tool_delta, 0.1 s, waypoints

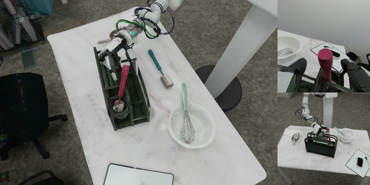R -50 616 391, 36 32 -88, -85 -26 -45, 63, tips 24 45 166, 22 134 176, 2 86 100, -18 84 90, -36 85 87. Camera 941, 0 89 45, 100 0 0

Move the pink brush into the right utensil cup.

R501500501500500500458t499506500i499493499
